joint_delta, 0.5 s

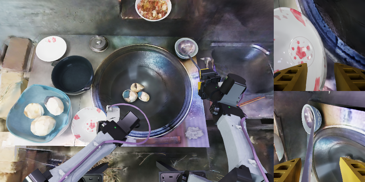R joints -19 90 56 -4 -19 72, 432 -320 151, 81 7 -58, -57 -11 -81, 51. L joints -43 93 54 -53 -30 -40, 242 113 57, 33 38 -86, 0 -91 -41, 34. Camera 152 -11 789, 33 -3 -94, -2 -100 2

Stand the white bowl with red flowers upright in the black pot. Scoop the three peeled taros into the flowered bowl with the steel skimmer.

R510501518512523497499 L505507501520506510499
